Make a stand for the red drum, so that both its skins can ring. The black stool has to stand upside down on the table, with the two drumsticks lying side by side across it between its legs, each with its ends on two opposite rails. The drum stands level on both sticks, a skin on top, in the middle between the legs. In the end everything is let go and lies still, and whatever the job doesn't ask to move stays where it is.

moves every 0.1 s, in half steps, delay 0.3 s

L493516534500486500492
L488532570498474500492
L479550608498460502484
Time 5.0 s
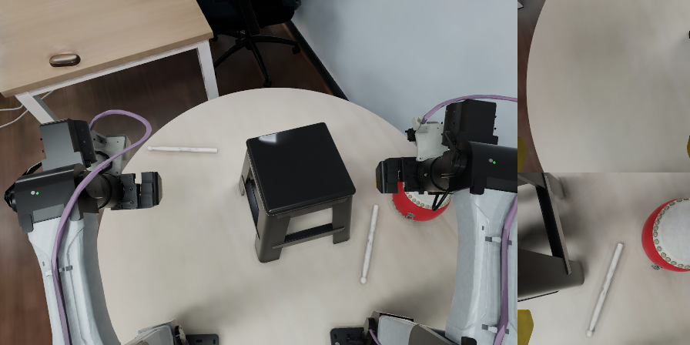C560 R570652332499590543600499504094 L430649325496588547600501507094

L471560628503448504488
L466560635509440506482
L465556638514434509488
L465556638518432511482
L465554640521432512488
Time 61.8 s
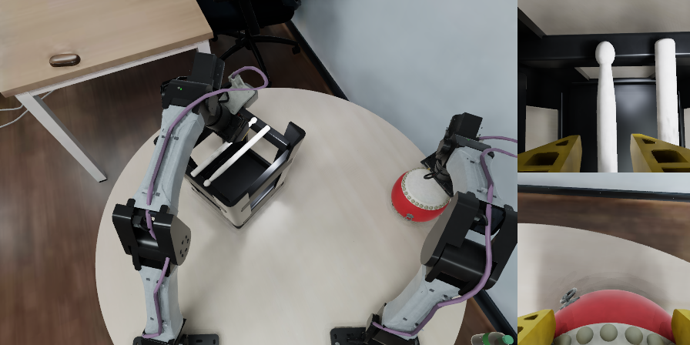C560 R616702358538590522546502411067 L481667378532586540575502434028

R396524442491500508500 L617428411527544501512
R406524441491502508500 L621424414535544499519
R415524444489502506500 L628434427540544498514
R433524452489504506500 L635462440540544496521
R449522459487504507500 L641482449538544494514
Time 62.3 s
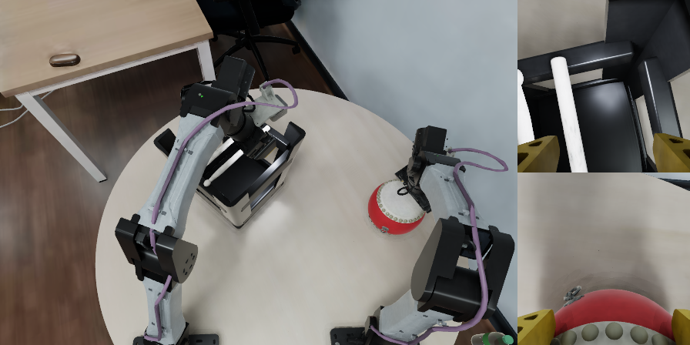C560 R598702349538589524549502413067 L497660363536587534559507420057

R474512471487502507500 L637506462535542493520
R491504477487502507500 L637518472535542491514
R501484485489500506500 L627538484532540487507
R511466492489498506500 L621550494529538484500
R514460499493498504500 L612568508525536481500
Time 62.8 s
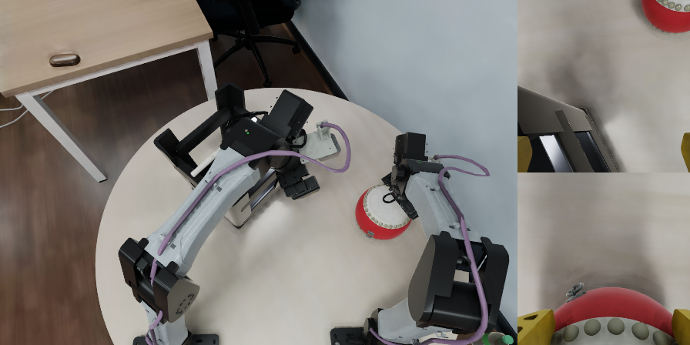C560 R590701346538589524548503412068 L521663345542585532531520407090

R515460505495498503500 L609580517522536479500
R516462489496478503500 L608596527517538474500
R523458473499460504500 L608614529511540473500
R530456455503440504509 L608614529507544466500
R528452449506428501509 L610604529506546460500
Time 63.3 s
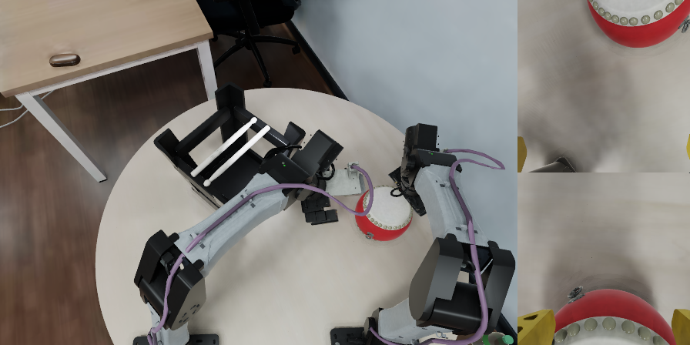C560 R592695345536591521547502412068 L536682339547584528509526404094

R525468450506416499510 L610584527505546454500
R522482457507408496505 L604570528505544452500
R518498458509404494508 L595546524505540454500
R512502461513402491506 L588526519505536454500
R508506468518400488508 L579496519508530458500
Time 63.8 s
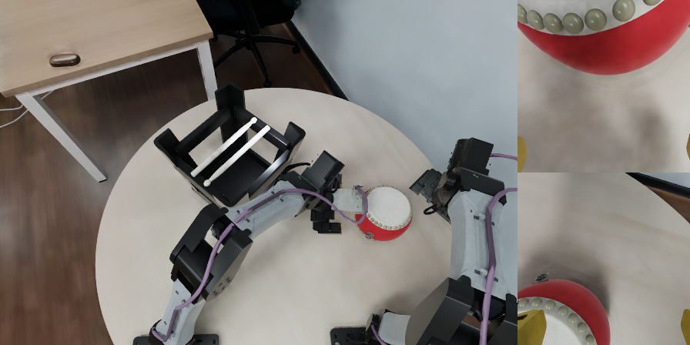C560 R602687333527591532570504429079 L549710342559580512490522403094

R506508470522398485506 L569480519509524462500
R501516475525398485506 L556472515508518468500
R496522478529398482500 L544472514507514474500
R483536489531400483500 L537476511506510478500
R476548495533402483500 L533480512506508480500
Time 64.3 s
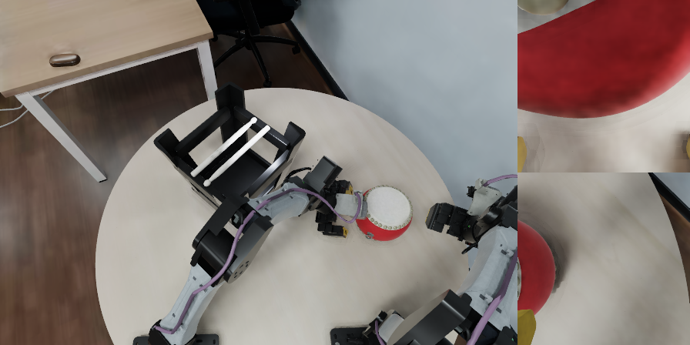C560 R608690320510589544595504469092 L557721343570571501479522405094

R467560509536404485500 L531482512507508482500
R463562518540406484500 L529484510505508485500
R456562535544410485500 L524486509505506487500
R452562544548414484500 L516490507504504491500
R446556556549422488500 L509492504503502493500
